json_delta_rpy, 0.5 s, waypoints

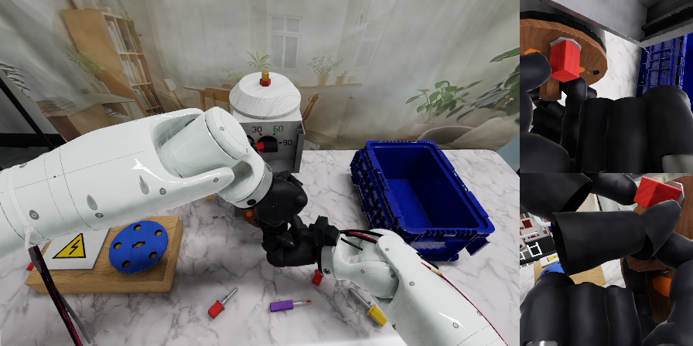R 497 -29 146, 88 38 29, 22 -86 47, 17, tips -11 -143 195, -1 -160 185, -30 -138 95, -13 -136 83, 2 -128 80. L 500 -28 191, 70 24 -67, -12 -89 -44, 26, tips -33 150 185, -22 174 181, -29 139 86, -18 136 76, 1 130 70. Camera 166 -11 624, 68 0 -73, 0 -100 0

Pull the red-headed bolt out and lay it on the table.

{"right": {"position": {"x": 0.1, "y": -0.4, "z": -0.4}, "rotation": {"roll": 0.0, "pitch": 0.0, "yaw": 0.1}, "grip": 0.00, "index": {"index_x": -0.1, "index_y": -0.2, "index_z": 0.2}}, "left": {"position": {"x": 8.5, "y": 2.6, "z": -4.2}, "rotation": {"roll": 1.9, "pitch": 0.3, "yaw": -0.5}, "grip": 0.12, "thumb": {"thumb_x": 1.9, "thumb_y": 1.8, "thumb_z": -0.8}, "index": {"index_x": 4.5, "index_y": -8.1, "index_z": -4.8}}}
